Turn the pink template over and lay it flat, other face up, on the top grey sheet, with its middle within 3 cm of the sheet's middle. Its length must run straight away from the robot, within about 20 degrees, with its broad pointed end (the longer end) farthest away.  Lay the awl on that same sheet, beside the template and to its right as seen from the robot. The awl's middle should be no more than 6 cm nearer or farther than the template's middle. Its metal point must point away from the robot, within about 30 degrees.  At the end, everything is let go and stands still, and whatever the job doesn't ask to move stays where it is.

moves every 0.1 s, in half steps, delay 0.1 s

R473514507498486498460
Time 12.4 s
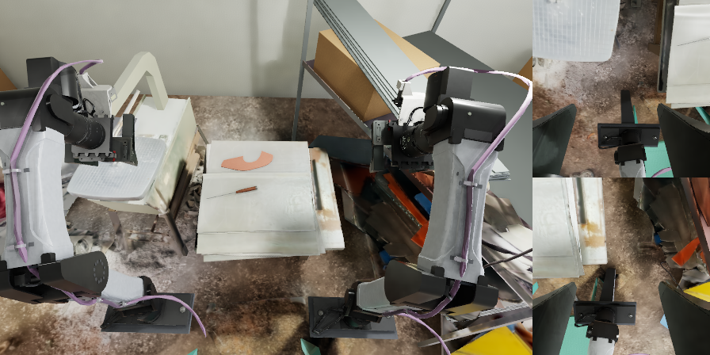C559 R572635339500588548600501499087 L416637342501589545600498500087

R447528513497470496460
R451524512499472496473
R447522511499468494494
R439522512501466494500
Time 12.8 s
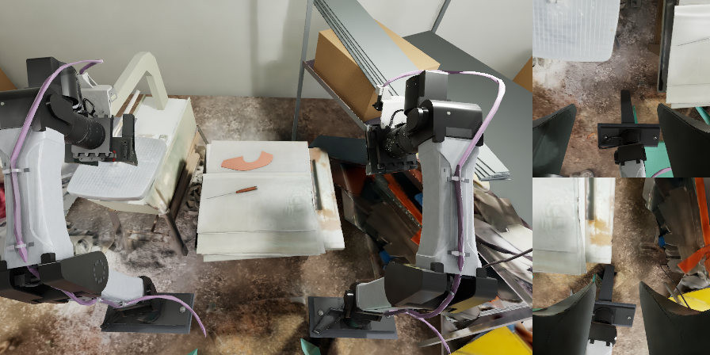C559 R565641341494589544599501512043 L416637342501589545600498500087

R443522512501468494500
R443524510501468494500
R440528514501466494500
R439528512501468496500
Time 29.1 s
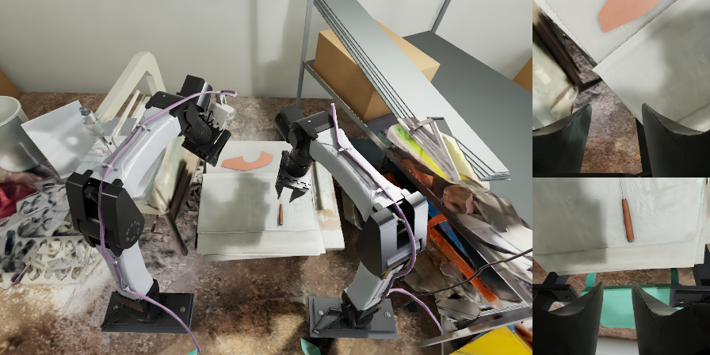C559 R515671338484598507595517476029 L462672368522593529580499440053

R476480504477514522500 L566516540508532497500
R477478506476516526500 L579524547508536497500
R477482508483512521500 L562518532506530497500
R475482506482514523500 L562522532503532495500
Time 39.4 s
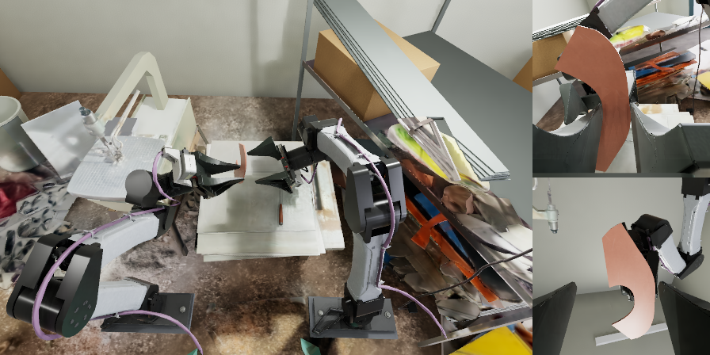C559 R493659351407529476525501403086 L487643338596478517521517404029

R492454489508498511500 L488484514503490495490
R492456487508498511500 L488484514503490495490
R494460489508498509500 L488484512503492495490
R497474492505498507500 L491486508504494497490
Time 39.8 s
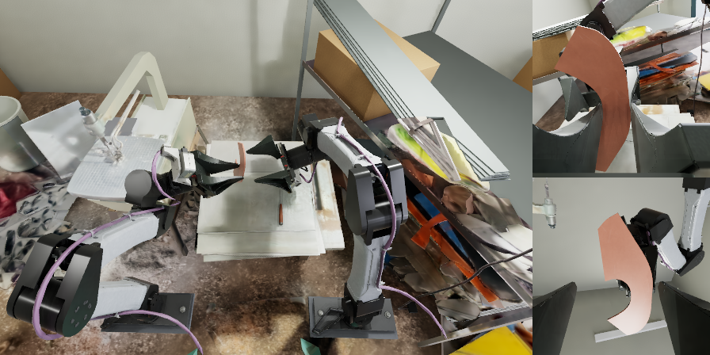C559 R492654349407527476526504403086 L486642339595477520524517404029

R498490498 L497490505
L498492500
L500492500
L500492498
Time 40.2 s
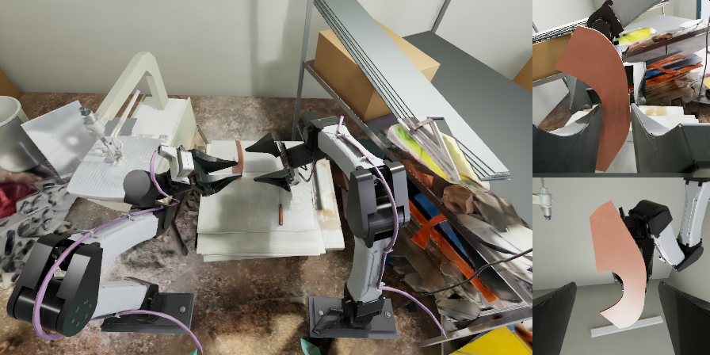C559 R492653349406525476526505404086 L486642340595476521525517405029

L500494498
L500494500
hold
hold
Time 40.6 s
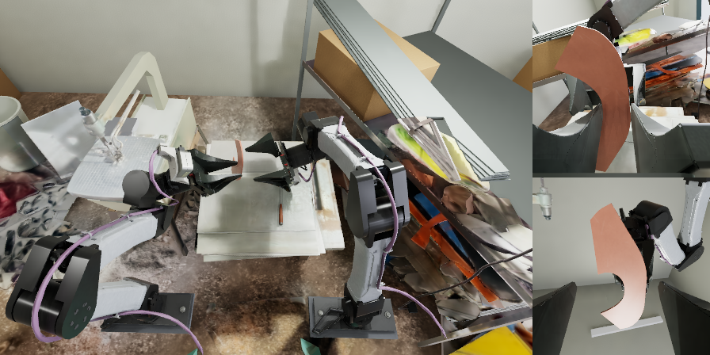C559 R492653349406525476526505404086 L486641340595476521525517405029

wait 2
R485500496
R474500490
R469498483
R476498478487502496500
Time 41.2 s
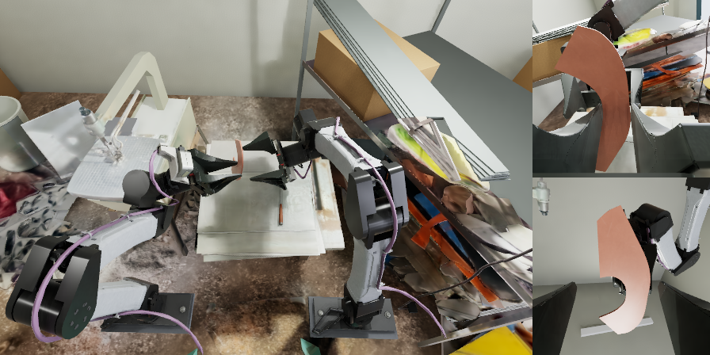C559 R488653349406525476527512405086 L486641340595476521525517405029

R481500483485504494500
R485504486485504494500
R487506486485504492500
R487508486486504492500
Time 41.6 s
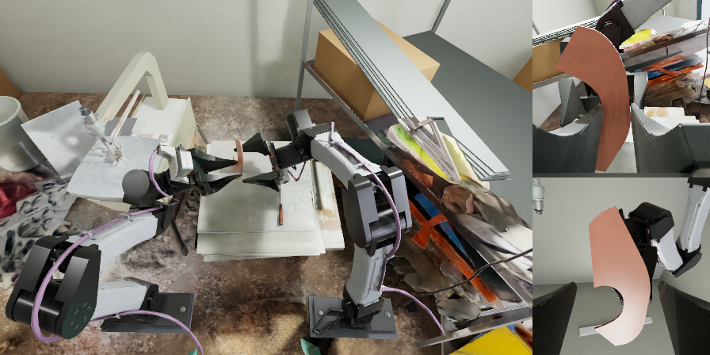C559 R484652347406524476528512405086 L486641340595476521525518405029

R489506486489504494500
R492508487491504493500
R497510492491504493500
R501510494491504493500
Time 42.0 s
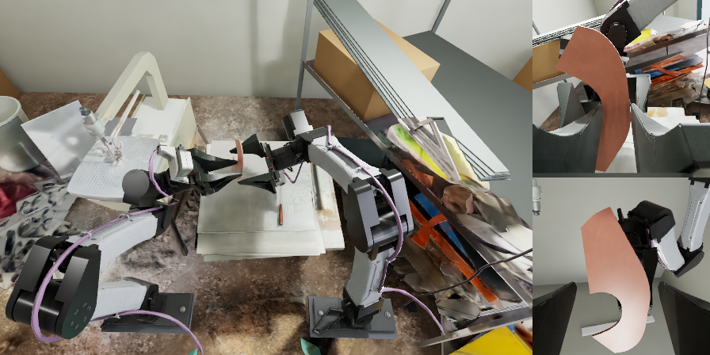C559 R482651346406523475528510404086 L486641340595476521525518405029

R503512495493504493500
R503512495495504493500
R503510495497504494500
R503510495497504494500
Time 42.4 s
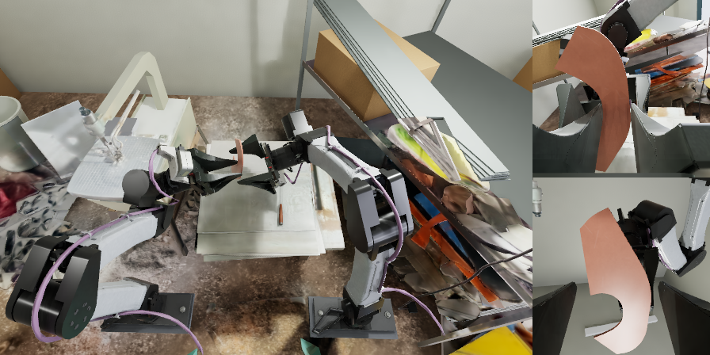C559 R482651346406524475527508404086 L486641340595476521525518405029

R503508495497504494500
R502504498
hold
hold
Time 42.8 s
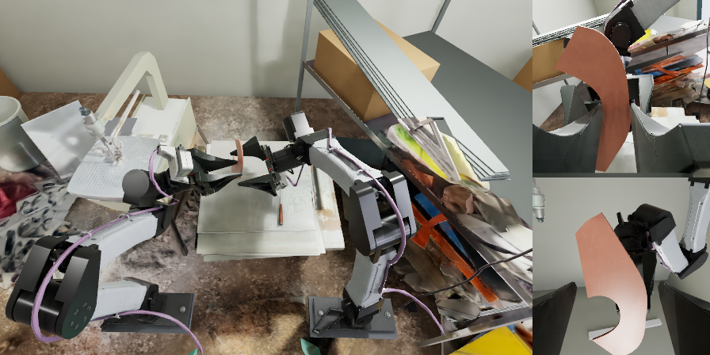C559 R482652345406525476526506404086 L486641340595476521525518405029

hold
R500500500500500500460
R500500500500498502460
R500500500500498502460
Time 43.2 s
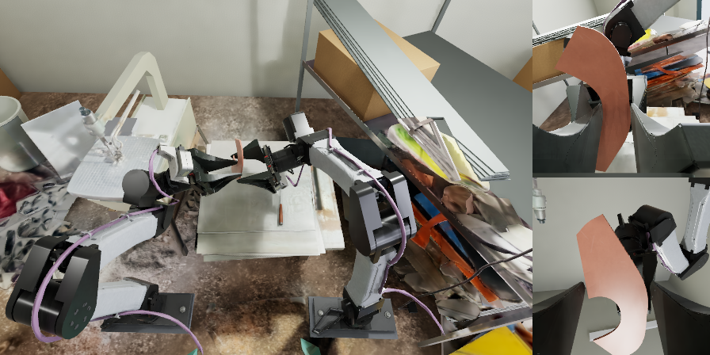C559 R482652345406526477526506404061 L486641340595476521525518405029

R500500500500500502460
R500500500500500502460
R500500500500500500460
hold
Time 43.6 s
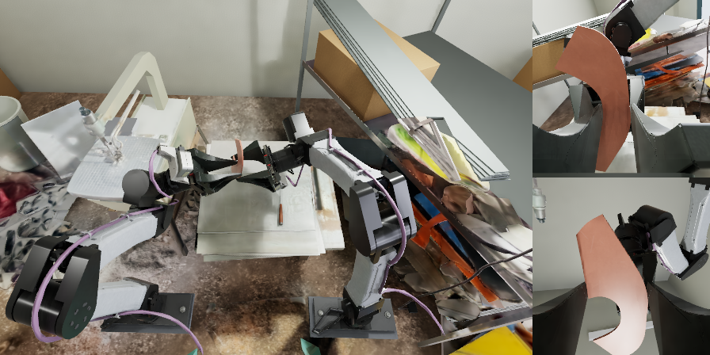C559 R482652345406526477526506404061 L486641340595476521525518405029

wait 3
L500502500500500500514
L500500500500500500514
L500500500500500500512
hold
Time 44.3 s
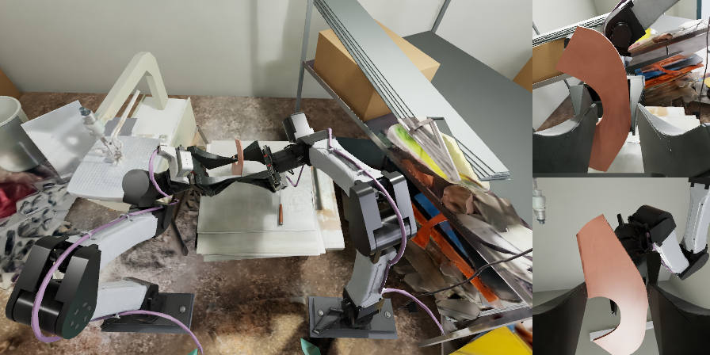C559 R482653345406526477526505403061 L486641340595476521525518405042

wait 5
R515510506508494497490 L477500496494494503500
R530524511514490489490 L454498490487490508500
R530532521536484486490 L445496485480482514500
R529542530552478483490 L449502484477476518500
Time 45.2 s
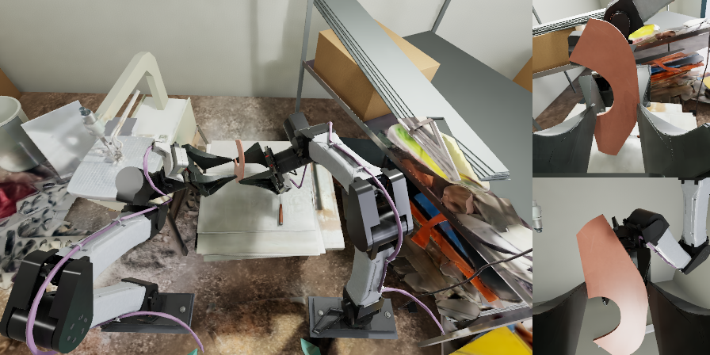C559 R485653344409531472530500405061 L480641340594483529531507405042

R525544526557474478490 L455500485481476519500
R522548525559472476490 L453488498492472522500
R524552522556472472490 L450488506492470524500
R524556522550474469490 L449492511490468524500
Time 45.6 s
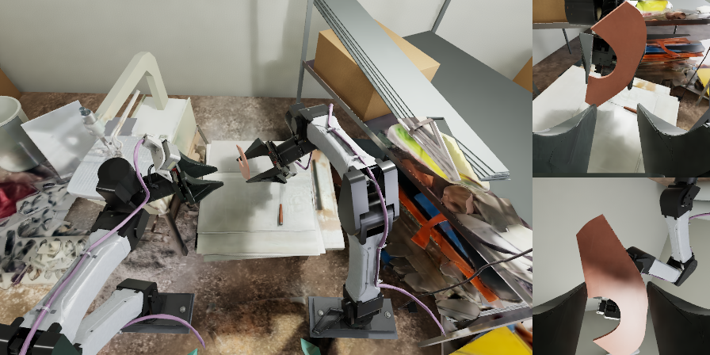C559 R488655346418548470543520412061 L473643336591503542542490410042

R524558524545474466490 L447494513490468526500
R522560523543474464490 L446498515488468526500
R522562523540476463490 L446502515486468527500
R519562519540474463490 L446506515484468527500
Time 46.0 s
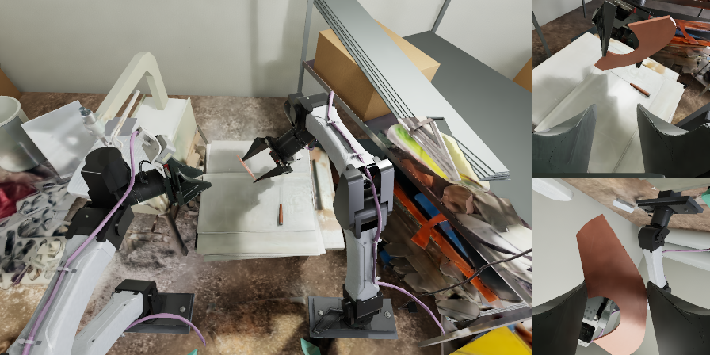C559 R491660349429566475557532424061 L465644336581522554558482421042

R515560518538474461490 L446508515480468528500
R515560518536474461490 L446512517478468528500
R516562520536476459490 L446518519476468528500
R518562521536476459490 L446524519474468529500
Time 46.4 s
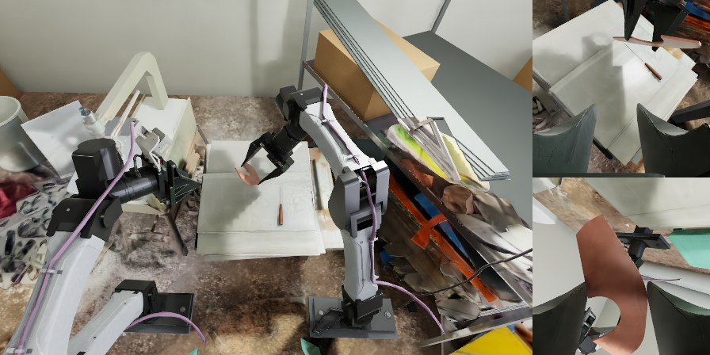C559 R493665350445581482571535440061 L457645335568542561572479434042

R518562521536478459490 L448526517472468529500
R517560526538478459490 L450526517472468529500
R517558526540478459490 L454528514470468529500
R518556521540478459490 L455528512470468527500
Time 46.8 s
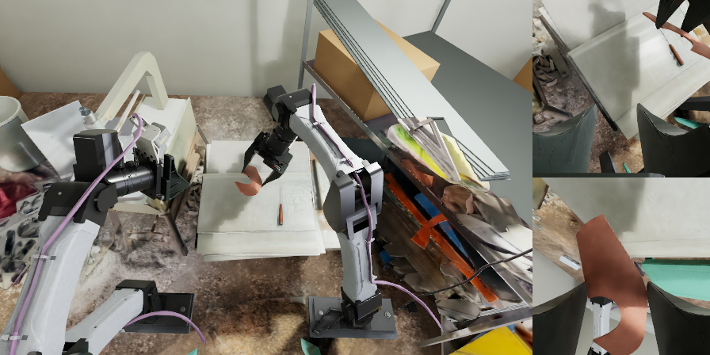C559 R493671352461592493584532456061 L449649336550561562585480451042

R521554517538478459490 L463530508468468526500
R526550512537478457490 L465532508468468526500
R527538514542478458490 L471532507466468526500
R527530516544478460490 L473532507466466526500
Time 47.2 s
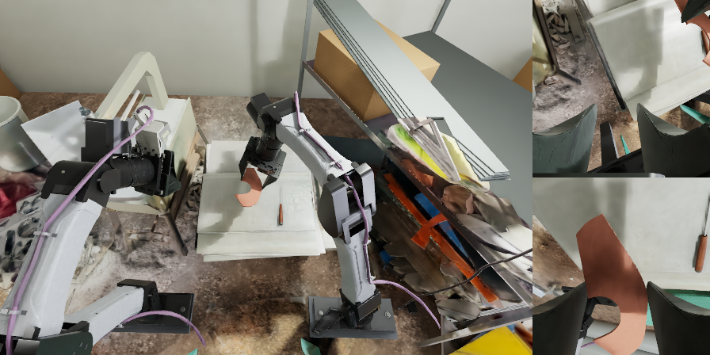C559 R493679354475597504592525471061 L444653337534576555593483467042

R527530516542480460490 L477532506466466524500
R527532516542480458490 L479534506468464526500
R527538516542480458490 L483534505468464526500
R527540514542480458490 L487536504468466526500
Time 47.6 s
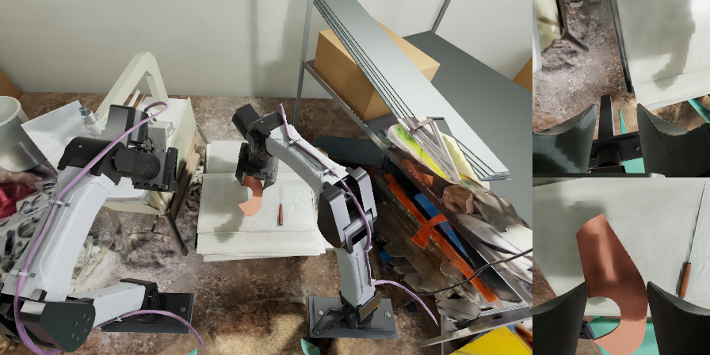C559 R492685355490596524599513490061 L441658336513591540599492487042

R528542511529488469490 L491524506479474518500
R530540511519496479490 L495514505490484512500
R529538513512502486490 L498504502497492507500
R524530510508504488490
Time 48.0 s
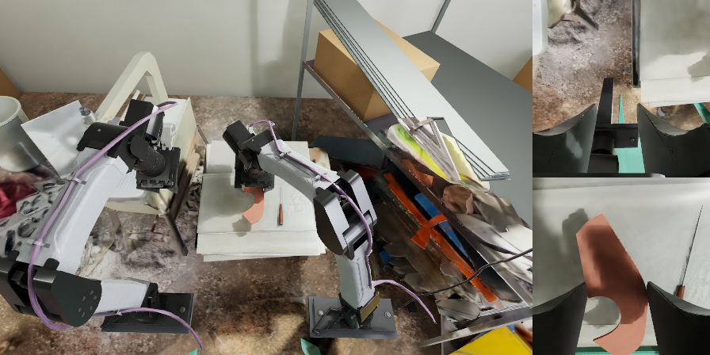C559 R493693356497594534600504497061 L439660337503594533600498498042

R520524509507504491490 L504506499
R517524507505504493490 L506506497
R517526505503502493490 L504506499
R517526505503502493490 L502504500
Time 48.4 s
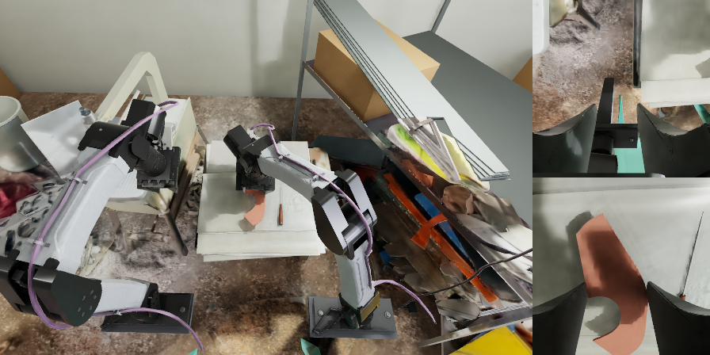C559 R494696356498594535600503497061 L440661337502595533600499498042

R515528506503502493490
R515528506503504491490
R517526503501504492490
R517522505501504492490
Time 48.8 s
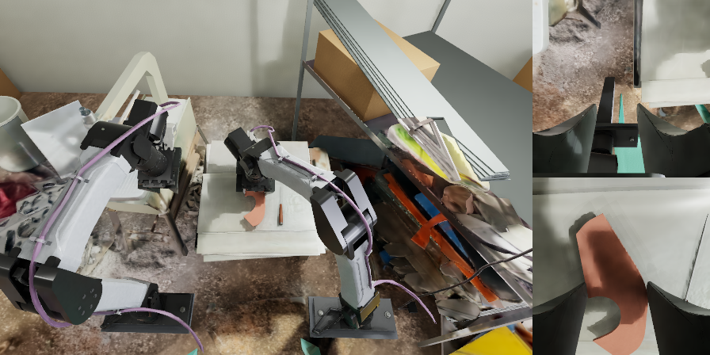C559 R494697357497593536600504498061 L440661337501595532600499498042

R517522503501504492490
R517522503501504492490
R517522503501504492490
R517522503501504492490
R515518504501504494490
R511516502501502494490
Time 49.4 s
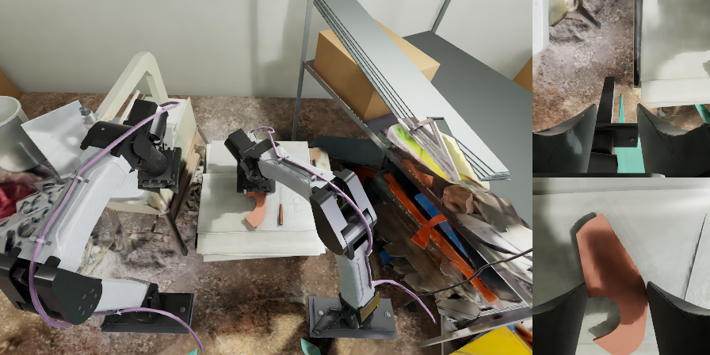C559 R495698357499593536600502497061 L440661337501595532600499498042

R506512501
R502510502
R502508502
R500504500
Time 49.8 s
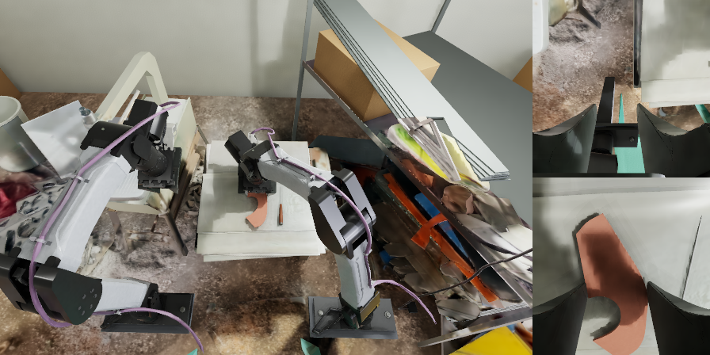C559 R496700357502593536600500497061 L440661337501595532600499498042

hold
hold
R498500500500500502517
R500500500500500502517
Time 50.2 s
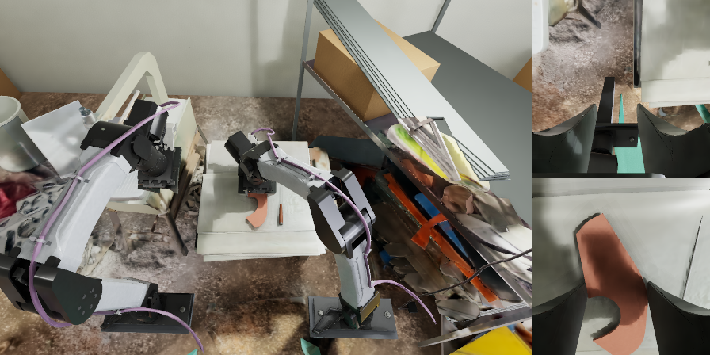C559 R495700357501593537600500497062 L440661337501595532600499498042

R500500498500500500515
hold
hold
hold
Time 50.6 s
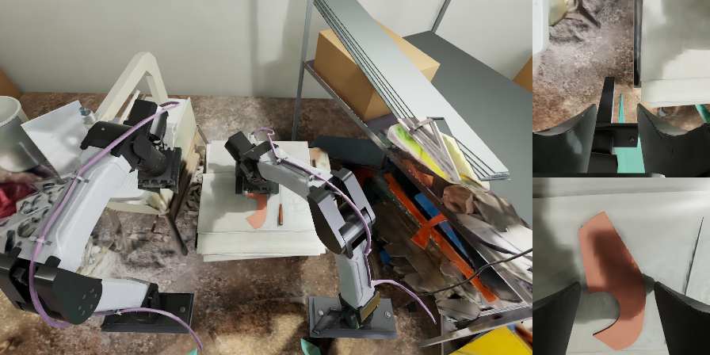C559 R496700357501593537600500497077 L440661337501595532600499498042

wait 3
R502468498
R504440497
R502402498505500503500
R495372505514500508500
R500352500522500512500
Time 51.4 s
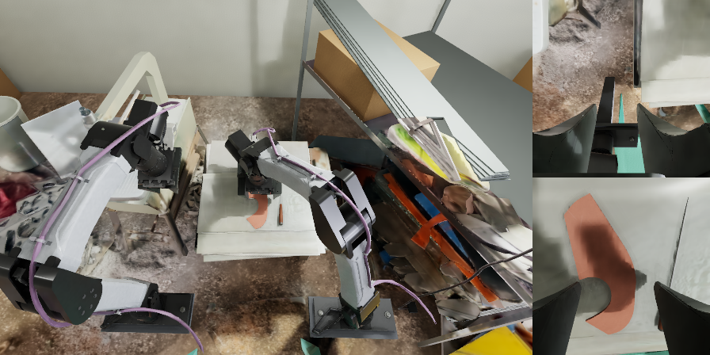C559 R499696353506595531600494497077 L440661337501595532600499498042

R505342495527500514500
R515346481528500511500
R518356473530500509500
R511396480524500508500
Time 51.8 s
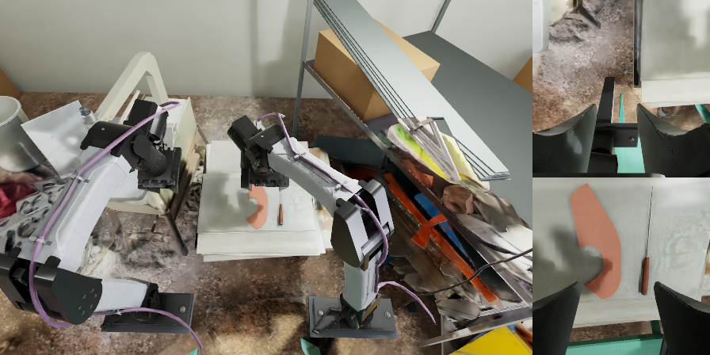C559 R502677350505593537600497497077 L440661337501595532600499498042

R501432494517500507500
R496462503511502506500
R494472503509502505500
R494474503507500505500
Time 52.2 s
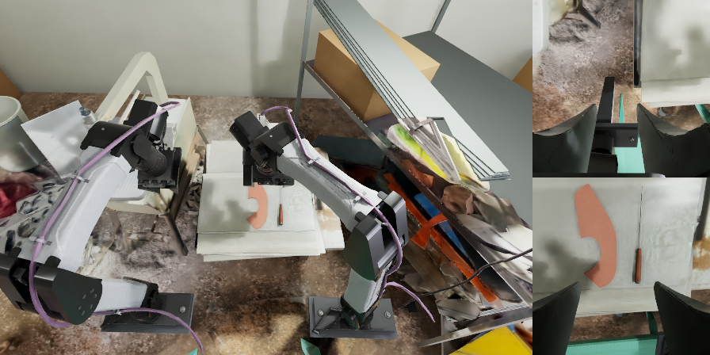C559 R504670348503590543600498497077 L440661337501595532600499498042

R494474501507500505500
R494474501507500505500
R494474501507500505500
R496478503505502505500
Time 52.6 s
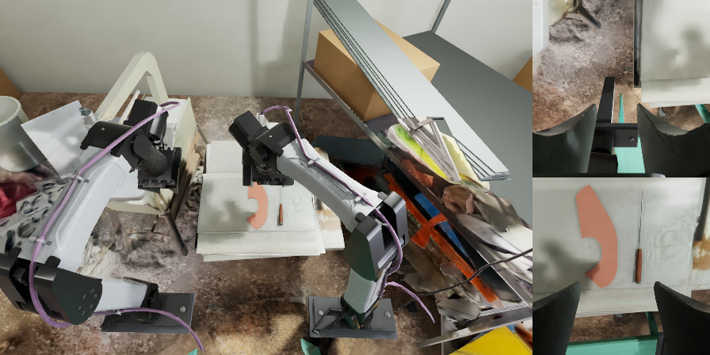C559 R503668348502589545600499497077 L440661337501595532600499498042

R498488502
hold
hold
hold
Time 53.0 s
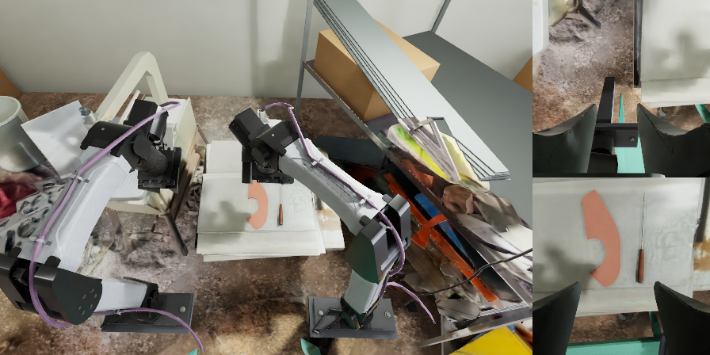C559 R503666348501589546600501496077 L440661337501595532600499498042

hold
hold
hold
hold
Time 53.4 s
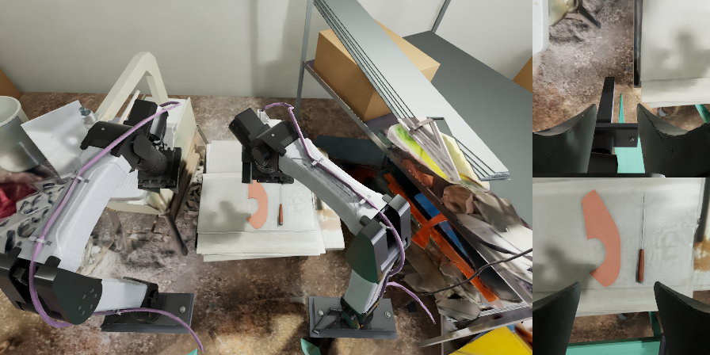C559 R503666348501589546600501496077 L440661337501595532600499498042

hold
hold
hold
hold
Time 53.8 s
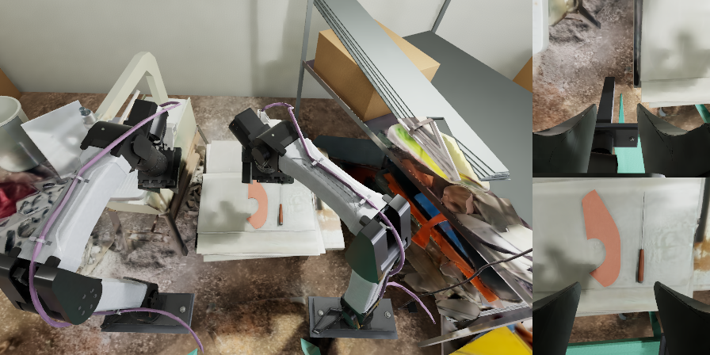C559 R503666348501589546600501496077 L440661337501595532600499498042

hold
hold
hold
hold
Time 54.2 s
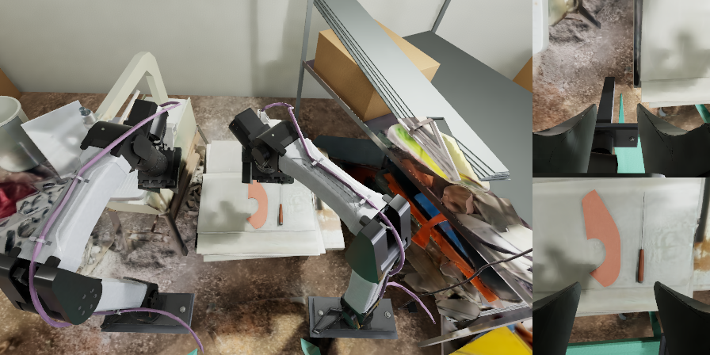C559 R503666348501589546600501496077 L440661337501595532600499498042

done
